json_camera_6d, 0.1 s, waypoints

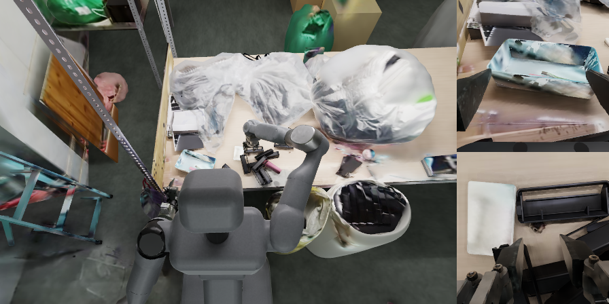R 129 -7 1477, 1 36 93, 100 -9 2, 39. L -247 151 1314, 16 -68 71, 99 12 -11, 88. Camera 1339, -2 -51 -86
{"right": {"position": [0.129, -0.007, 1.477], "rotation": [-0.087, -0.929, 0.359, 0.996, -0.086, 0.019], "gripper": 0.039}, "left": {"position": [-0.247, 0.151, 1.314], "rotation": [0.013, -0.720, -0.694, 0.986, 0.123, -0.109], "gripper": 0.088}}

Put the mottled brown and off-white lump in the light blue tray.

{"right": {"position": [0.128, -0.001, 1.490], "rotation": [-0.089, -0.929, 0.360, 0.996, -0.087, 0.020], "gripper": 0.037}, "left": {"position": [-0.247, 0.151, 1.314], "rotation": [0.013, -0.720, -0.694, 0.986, 0.123, -0.110], "gripper": 0.088}}
